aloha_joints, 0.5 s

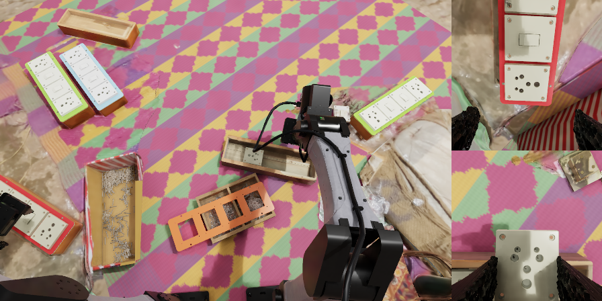R joints -10 107 85 -45 3 7, 434 -230 111, 38 -12 -92, -30 -96 1, 51. L joints 57 113 110 -78 1 -2, 220 490 162, 8 11 -99, 86 -52 1, 84. Camera 145 -1 764, 36 -3 -93, -7 -100 0
[0.990, 1.972, 1.912, -1.368, 0.010, -0.040, 0.89, -0.167, 1.860, 1.486, -0.785, 0.057, 0.117, 0.54]

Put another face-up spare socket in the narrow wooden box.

[0.990, 1.972, 1.912, -1.368, 0.010, -0.040, 0.89, -0.110, 1.593, 1.106, -0.623, 0.079, 0.168, 0.42]
